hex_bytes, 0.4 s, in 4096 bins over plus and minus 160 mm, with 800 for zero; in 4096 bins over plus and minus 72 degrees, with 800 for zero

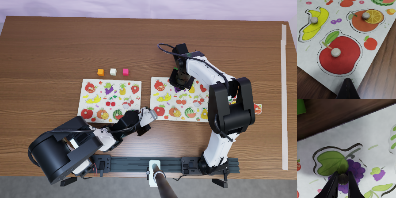R 156 776 299, 0 100 0, 92 0 -39, 11. L 23 776 144, 70 58 41, 50 0 -87, 0. Camera 795, 1 96 29, 100 -1 0

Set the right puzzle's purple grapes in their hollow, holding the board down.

7FC80F8117FC7FC800F318078048057FD7FD7FDFFF
